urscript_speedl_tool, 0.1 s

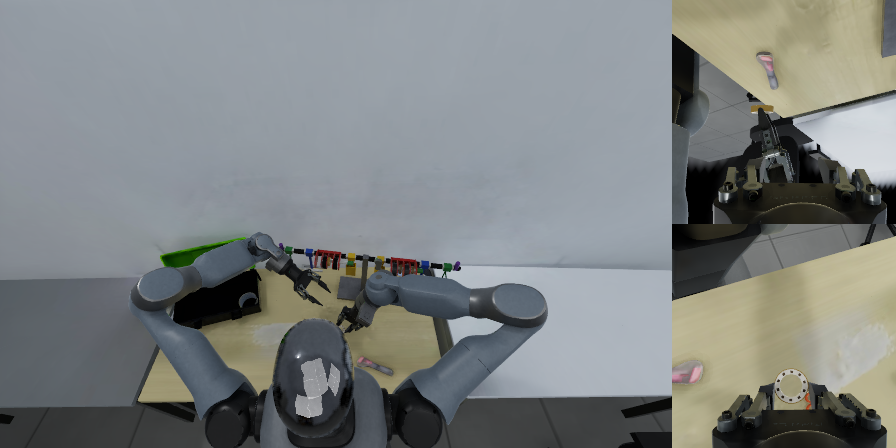R -11 1027 413, -43 90 -5, -84 -38 38, 34. L -68 928 488, 75 53 -40, 49 -4 87, 56. Camera 1242, -2 74 68, 100 3 0

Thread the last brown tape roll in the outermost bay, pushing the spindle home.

speedl(in_tool([-0.043, 0.078, -0.084, -0.29, -0.03, 0.07]), a=5) # right
rq_move(255) # right
speedl(in_tool([0.000, 0.000, 0.000, 0.00, 0.00, 0.00]), a=5) # left
rq_move(118) # left
